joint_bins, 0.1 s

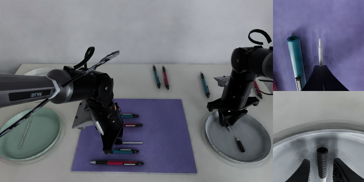R joints 5 122 -87 -1 67 -5, 385 -257 22, -13 -2 -99, 18 -98 0, 25. L joints -34 109 -73 -9 50 -117, 308 66 25, -1 -17 -99, 100 1 -1, 2. Camera 15 2 512, 71 3 -70, 3 -100 -1

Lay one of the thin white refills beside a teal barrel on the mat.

128 128 129 128 128 128 61 128 128 128 128 128 128 0
